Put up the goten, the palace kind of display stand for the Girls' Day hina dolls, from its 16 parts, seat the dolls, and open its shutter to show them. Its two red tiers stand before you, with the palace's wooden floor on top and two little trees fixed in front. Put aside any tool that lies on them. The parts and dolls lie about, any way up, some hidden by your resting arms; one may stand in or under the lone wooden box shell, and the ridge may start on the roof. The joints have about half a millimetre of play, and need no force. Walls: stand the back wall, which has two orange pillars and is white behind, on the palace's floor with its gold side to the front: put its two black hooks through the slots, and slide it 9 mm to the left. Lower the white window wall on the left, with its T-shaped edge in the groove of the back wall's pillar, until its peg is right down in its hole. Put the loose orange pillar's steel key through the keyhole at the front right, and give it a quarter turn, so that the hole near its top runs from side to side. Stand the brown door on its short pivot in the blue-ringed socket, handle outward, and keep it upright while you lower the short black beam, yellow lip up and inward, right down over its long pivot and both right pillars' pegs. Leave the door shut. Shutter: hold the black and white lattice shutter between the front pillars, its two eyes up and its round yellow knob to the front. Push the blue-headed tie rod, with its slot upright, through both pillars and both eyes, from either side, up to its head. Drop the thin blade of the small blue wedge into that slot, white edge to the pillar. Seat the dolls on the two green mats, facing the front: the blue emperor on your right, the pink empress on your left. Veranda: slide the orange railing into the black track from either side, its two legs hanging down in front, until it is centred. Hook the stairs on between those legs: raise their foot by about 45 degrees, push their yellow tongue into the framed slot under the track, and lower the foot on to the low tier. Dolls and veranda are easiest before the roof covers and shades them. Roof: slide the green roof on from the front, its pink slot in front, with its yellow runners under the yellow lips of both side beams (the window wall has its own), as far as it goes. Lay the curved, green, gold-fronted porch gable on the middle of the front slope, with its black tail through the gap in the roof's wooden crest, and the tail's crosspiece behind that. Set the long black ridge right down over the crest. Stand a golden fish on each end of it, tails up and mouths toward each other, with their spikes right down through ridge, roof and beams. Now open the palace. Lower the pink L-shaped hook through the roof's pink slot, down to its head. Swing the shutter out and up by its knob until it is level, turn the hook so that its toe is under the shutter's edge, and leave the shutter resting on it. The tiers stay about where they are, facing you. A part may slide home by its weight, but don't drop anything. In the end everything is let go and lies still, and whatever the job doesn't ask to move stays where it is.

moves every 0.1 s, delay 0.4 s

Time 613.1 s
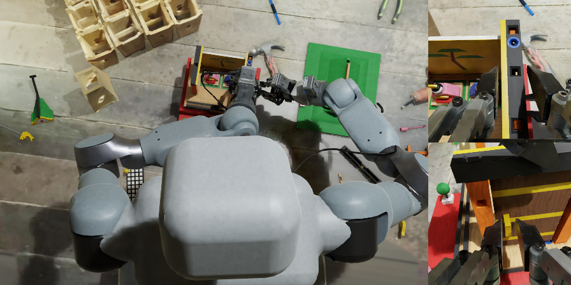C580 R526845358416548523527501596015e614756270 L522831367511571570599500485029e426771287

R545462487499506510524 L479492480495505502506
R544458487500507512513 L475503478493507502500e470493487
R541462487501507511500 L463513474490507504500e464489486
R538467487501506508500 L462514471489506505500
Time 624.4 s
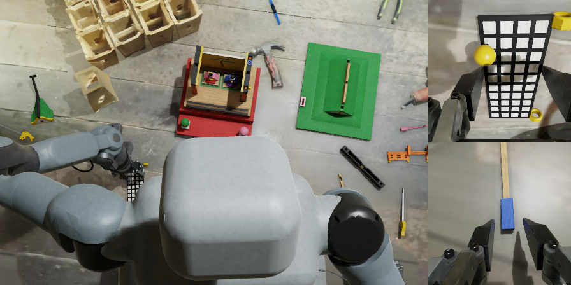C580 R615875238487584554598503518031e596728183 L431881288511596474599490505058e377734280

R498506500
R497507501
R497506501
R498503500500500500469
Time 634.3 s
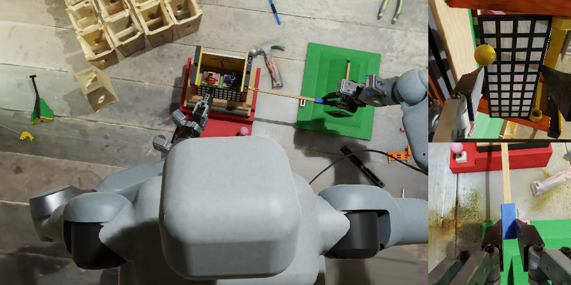C580 R580838344442581509517501598014e628741255 L497847355540530586504405531058e403769256

hold
R500499502
R500499502
hold
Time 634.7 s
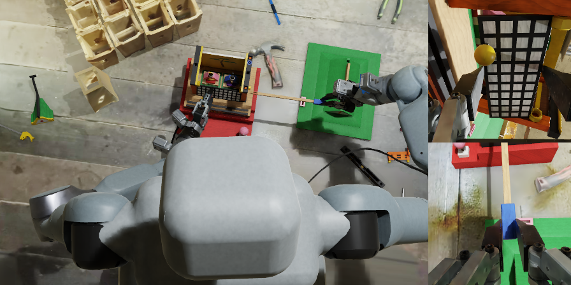C580 R579838344444583507516502599014e628741256 L497847355540530586504405531058e403769256

hold
hold
R500499500501500501490
R500498501
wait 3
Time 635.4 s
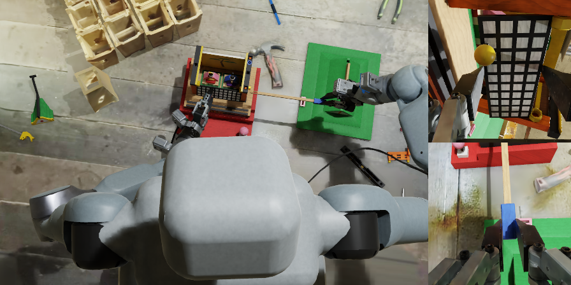C580 R579838344444582508515501599014e628741256 L497847355540530586504405531058e403769256

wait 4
R499501499
R498501499
R496500500
R496500500
R495500500
R495500500
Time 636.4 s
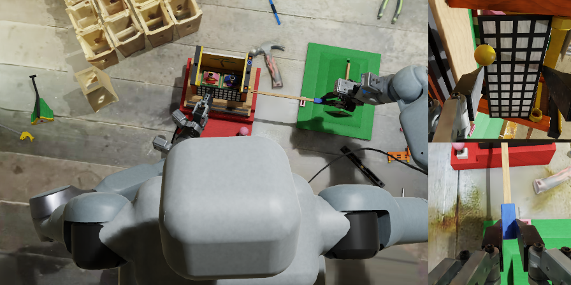C580 R579837345443582508516501599014e629741256 L497847355540530586504405531058e403769256

R493500501
R492501501
R490500501
R491500501
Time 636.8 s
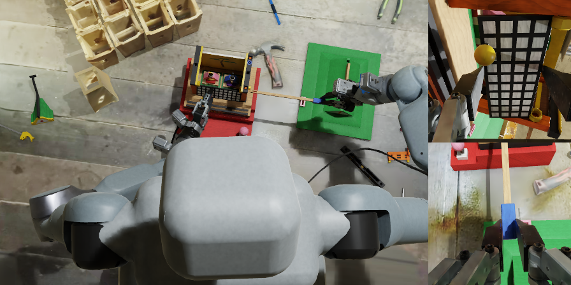C580 R578837345443582509516501599014e628741256 L497847355540530586504405531058e403769256

R490500502
R490500502
R489500501
R490500501
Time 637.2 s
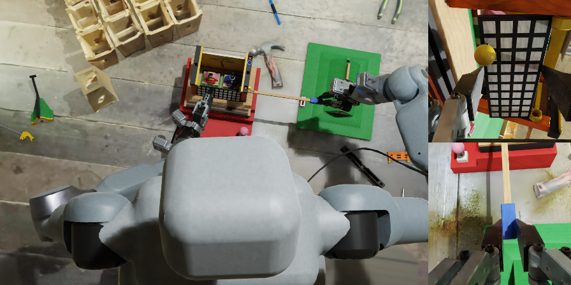C580 R576837345444582508516501599014e628742256 L497847355540530586504405531058e403769256

R491500502
R491499502
R491499502
R490500502
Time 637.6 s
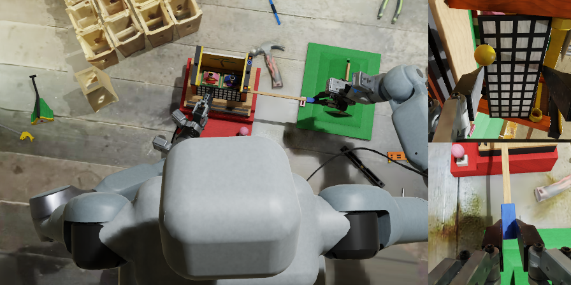C580 R573838345444582508516501599014e627743256 L496847355540530587504405531058e403769256

R490500501
R491499501
R491499501
R490500502
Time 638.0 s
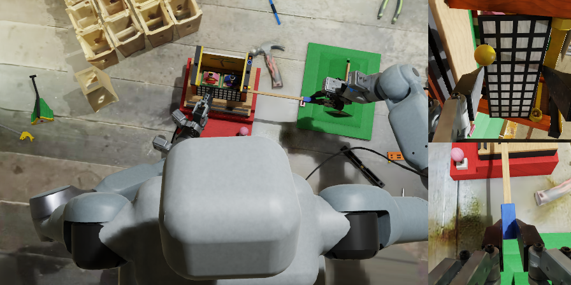C580 R570838346444582508516501599014e627744257 L496847355540530587505405531058e403769256

R490500502
R490500502
R491499501
R491499501
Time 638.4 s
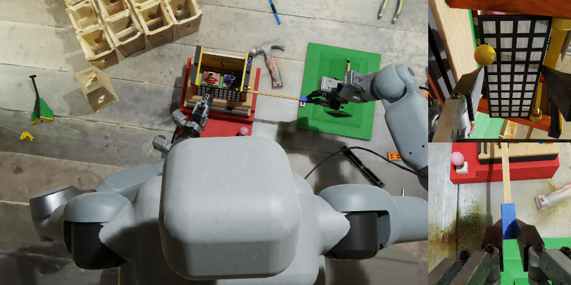C580 R568838346444582508516501599014e626745257 L497847355540530586505405531058e403769256

R491500501
R490500502
R490500502
R491500501
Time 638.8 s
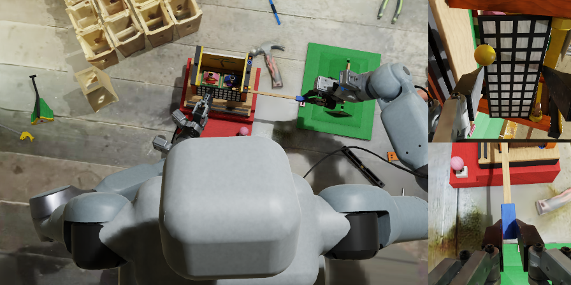C580 R565837347444582508516501599014e625746257 L497847355540530586505405531058e403769256

R491499501
R491499501
R490500502
R490500502
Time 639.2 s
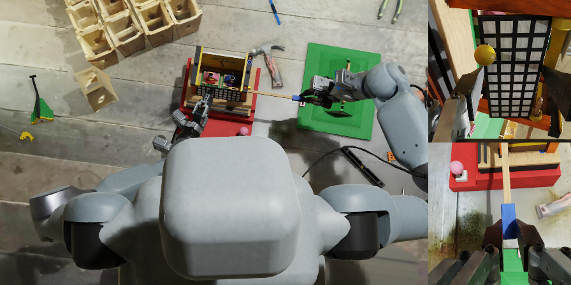C580 R562838347443582508516501599014e624747258 L497847355540530586505405531058e403769256

R491500501
R491500501
R491499501
R490499501
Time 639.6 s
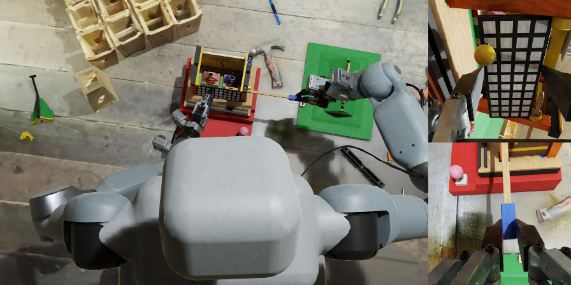C580 R559838348443582508516501599014e623748258 L497847355540530586505405531058e403769256

R490500502
R491500502
R491500501
R491499501
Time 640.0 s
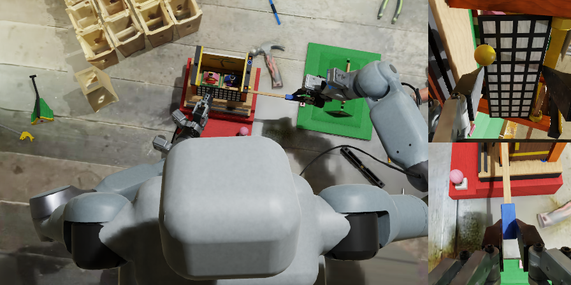C580 R557837348444582508516501599014e623749259 L497847355540530586505405531058e403769256

R490500501
R490500502
R491500501
R491500501
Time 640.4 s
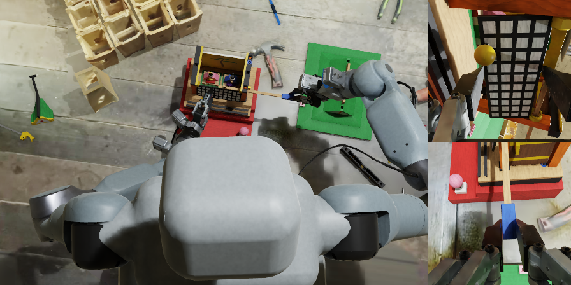C580 R554838348444582508516501599014e622750260 L497847355540530586505405531058e403769256

R491500501
R490500501
R492500501
R492500501
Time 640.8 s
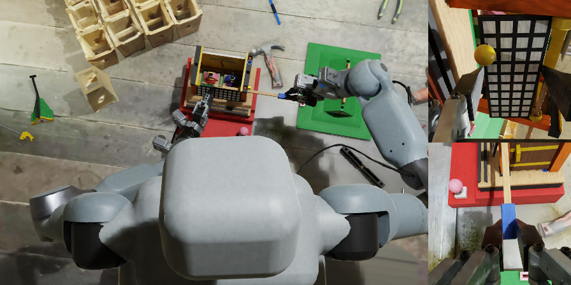C580 R551838349443582508516501599014e621751260 L497847355540530586505405531058e403769256

R491500502
R490500501
R491500501
R491500501
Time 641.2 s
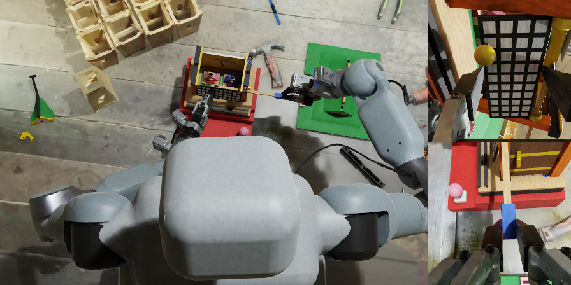C580 R549838349443582508516501599014e620753261 L497847355540530586505405531058e403769256

R491500501
R490500501
R490500501
R500500500500500500490
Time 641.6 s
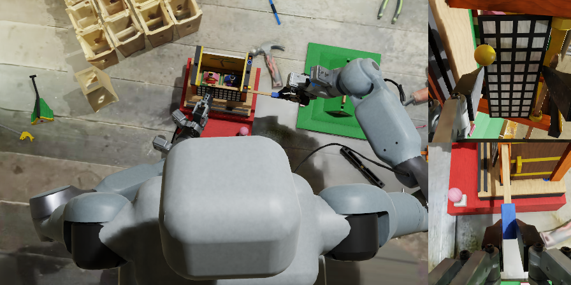C580 R546838350444582508516501599014e619753262 L497847355540530586504405531058e403769256

R500500500
hold
hold
hold
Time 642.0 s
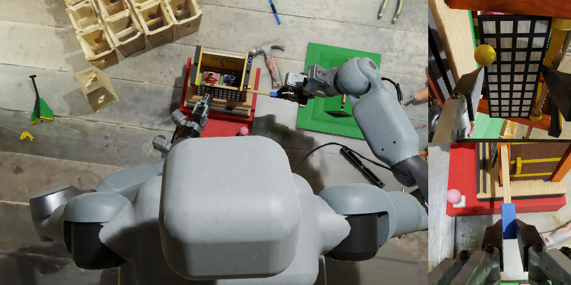C580 R546838350444583508516501599014e618754262 L496847355540530587504405531058e403769256

R499498500500500499490
R499497499501500497490
R500496499501500496490
R500496499501500497490
R499498499
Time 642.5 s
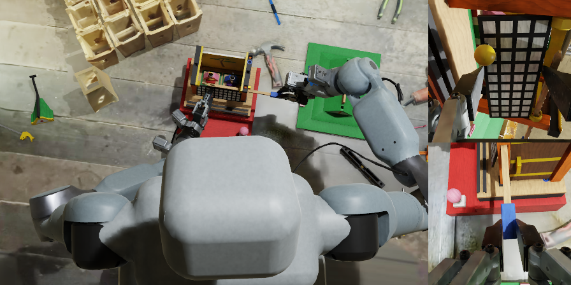C580 R546838350445583508516501599014e619754262 L497847355540530586504405531058e403769256

R497499500
R496499500
R496499500
R494499501
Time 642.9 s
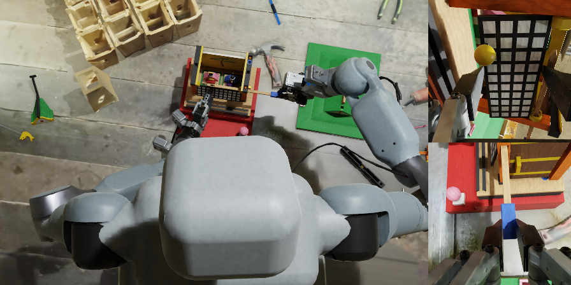C580 R546837350448585509517499599014e619753262 L497847355540530586504405531058e403769256

R492499502
R491499502
R494499501
R496499501
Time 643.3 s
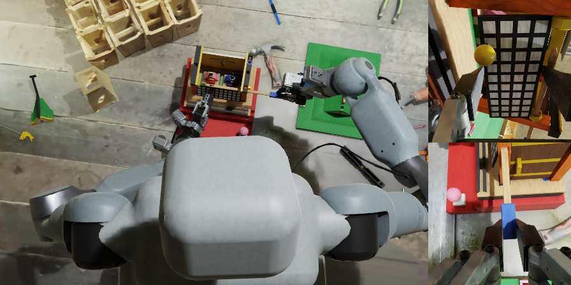C580 R545837350448585509517499599014e619754262 L497847355540530586504405531058e403769256

R496499501
R496499501
R496499501
R497499501
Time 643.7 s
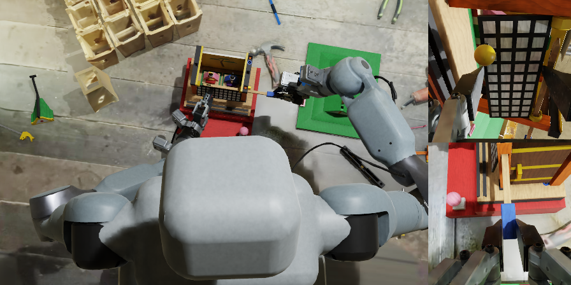C580 R543837350448585509517499599014e618754263 L497847355540530586504405531058e403769256

R497499501
R498499501
hold
hold
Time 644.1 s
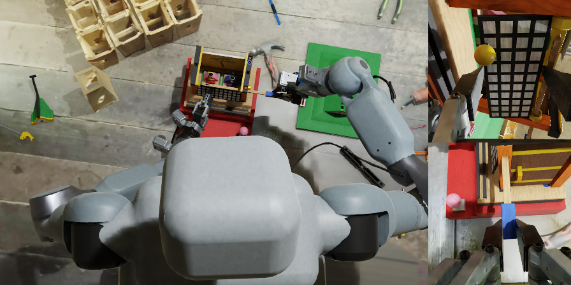C580 R542837350448585509517499599014e617755263 L497847355540530586504405531058e403769256

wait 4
R498500500
R497500500
R496500500
R497500500
R497500500
R497500500
R495500501
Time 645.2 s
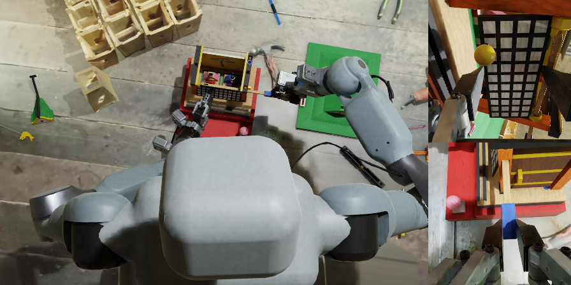C580 R541837350448585509517499599014e617755263 L497847355540530586504405531058e403769256

R493500501
R493500501
R493499501
R495499501
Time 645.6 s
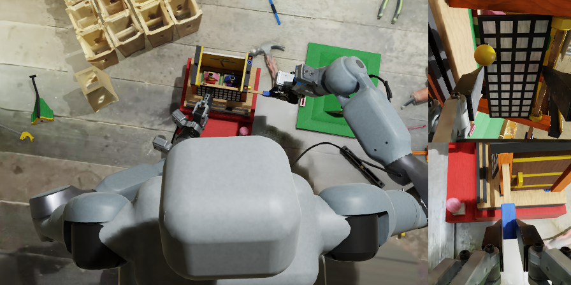C580 R539837350448585509517499599014e616756264 L497847355540530586504405531058e403769256

R497500500
R496500500
R493500501
R492500501
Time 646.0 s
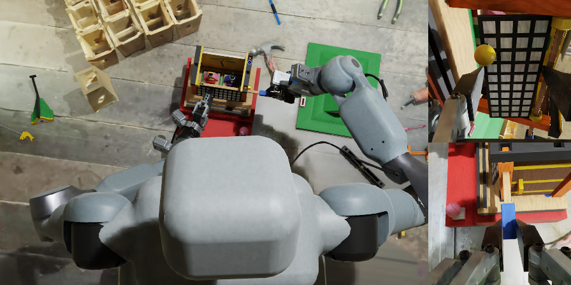C580 R537837351448585509517499599014e615757265 L497847355540530586504405531058e403769256

R494500501
R494500501
R493500501
R493500501
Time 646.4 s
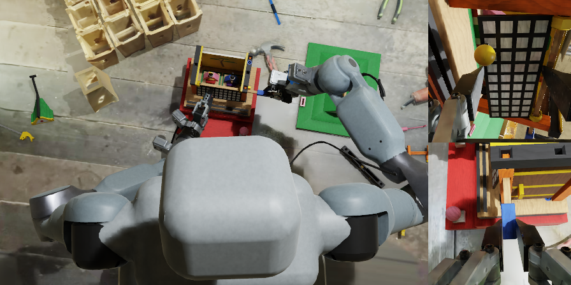C580 R535837351448585509516499599014e614757265 L497847355540530586504405531058e403769256

R494500501
R494500501
R493500501
R493500501
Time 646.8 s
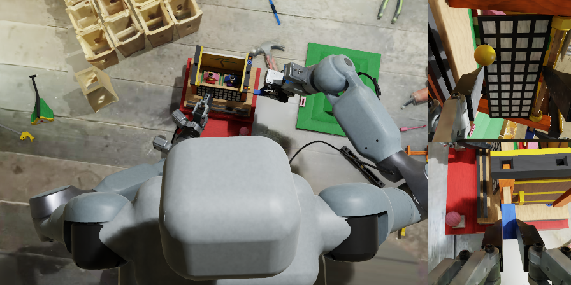C580 R532837351448585509516499599014e613759266 L497847355540530586504405531058e403769256

R495500501
R496500501
R496500501e494505499
R497500500e494505499
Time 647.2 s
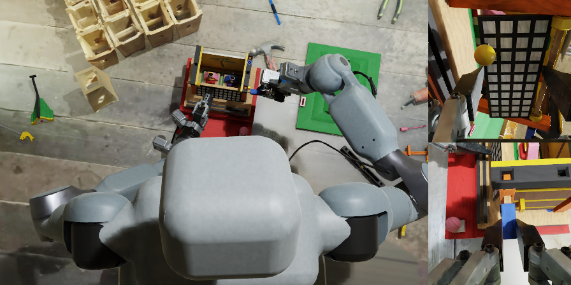C580 R530837352448585509516499599014e612760267 L497847355540530586504405531058e403769256

R497500500
R497500500
R496499500
R496499500
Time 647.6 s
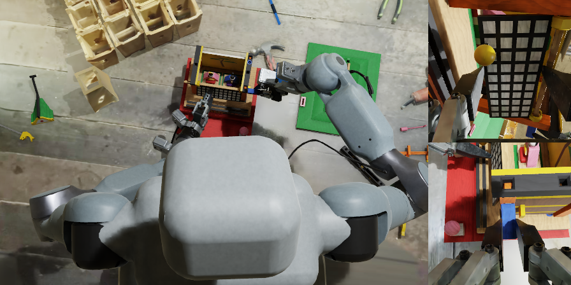C580 R528837352448585509516499599014e610761267 L497847355540530586504405531058e403769256

R496499500
R500500500
hold
hold
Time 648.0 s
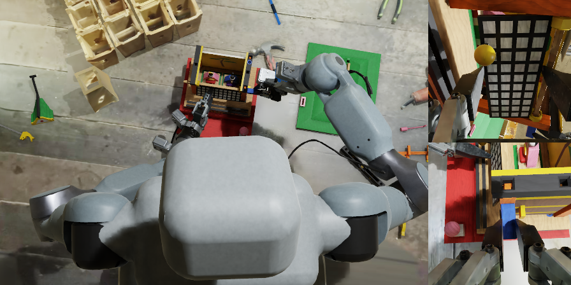C580 R528837352449585509517499599014e610761267 L496847355540530587505405531058e403769256

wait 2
R500500500500500500514 L500499500500500500514
R500500500500500500510 L500499500500500500507
R500500500500500500507 L500499500500500500505
hold
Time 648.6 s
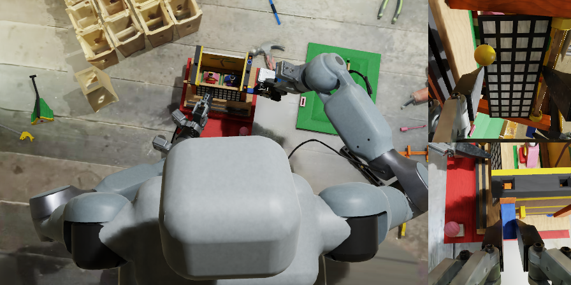C580 R528837352448585509516499599014e610761267 L496847355540530587505405531058e403769256

hold
hold
R508494497500501500540 L494498492498499500500
R515487495500502500540 L490495484497499500500
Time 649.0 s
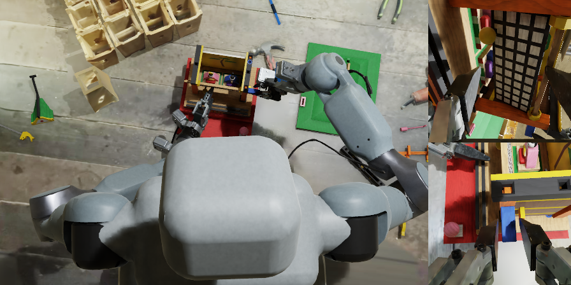C580 R528837353448585510516499599023e610761267 L497846355540530586504405531064e403769256

R525483493500504500540 L488494478495499500461
R529482490500505500535 L487493477494500500461
R539495485501509500524 L488494483489499500471
R544507481502513501513 L489497490484499500490e482485491
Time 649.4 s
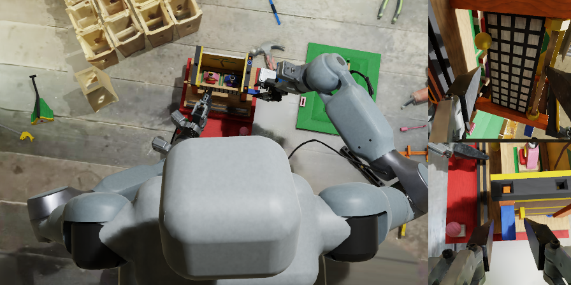C580 R530834352448585510518499598052e612759265 L495845352539532586504406533064e400767254

R552517473502516502500 L492493493481499499500e481483493
R557519471502517502500 L488492491478499498500
R561521469502518501500 L490493484476500498500
R560520470502518502500 L492493481476502498500
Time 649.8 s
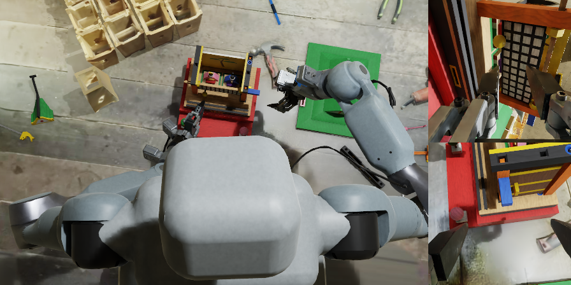C580 R544831347449584518530497595087e619753252 L489845344538547580505413549026e392760252

R560520469501518502500 L494498473475503497500e488486494
R562522469501519501500 L494502470475504497500e493492489
R562522469501519501500 L492511463475505496500
R561522469501519502500 L491517460475507496500
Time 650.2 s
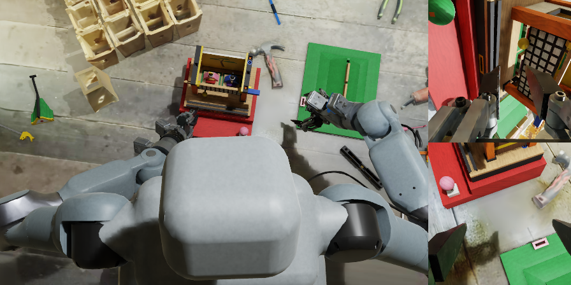C580 R566838337452580535553495585087e621746229 L484846336539572558504436576026e384753251

R562521470502519502500 L486527457476509497500e503504495
R562522469502519502500 L485531458477510497500e510513491
R563522469501520502500 L484534460480508498500
R564522469501520502500 L485532467484508498500
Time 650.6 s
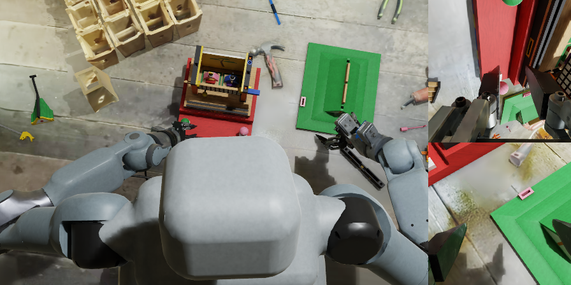C580 R589846326460578549573495568087e616741212 L483850319548585523510469594026e381750250

R563521469502519501500 L493530476489506499500e519520494
R563522468502519501500 L501530484493503500500e525526488
R562522468501519502500e492507498 L506523489496501499500
R561521469501519502500e495509503 L501519492497501500500
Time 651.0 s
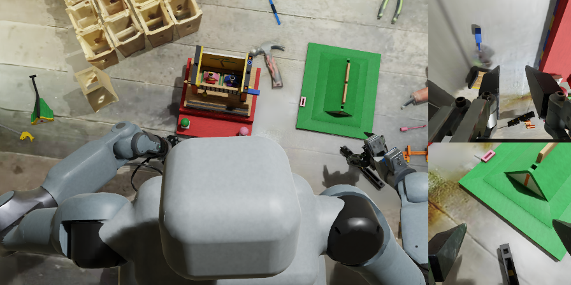C580 R612853315472574561589496546087e609742203 L478861302552585491524495597026e385754249

R557520472501517502500 L499510496e514512488
R551519473501516502500 L500504498e515512483
R540521488501512501500
R529525499501509501500
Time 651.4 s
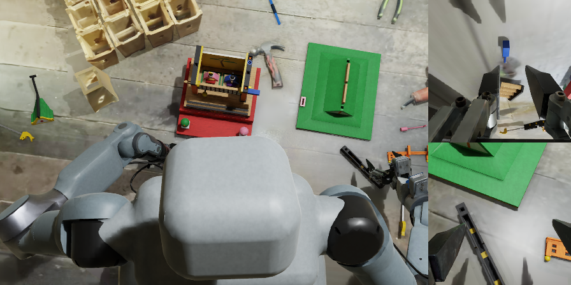C580 R635861304487571569598498521087e604745202 L479870297552584484528501596026e391760247

R518521506501506501500 Le510507489
R514517503500505500500 Le513508486
R508509501
R503503500
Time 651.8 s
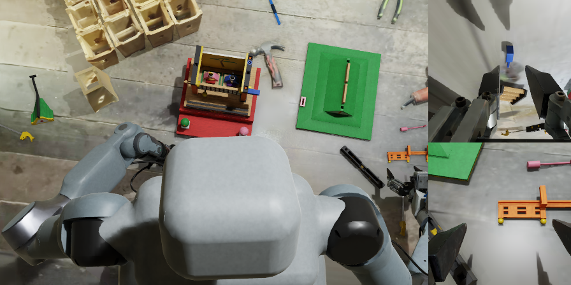C580 R651869299497569572600500504087e603751207 L479871296552584483528502596026e395763243

hold
hold
hold
L502503499
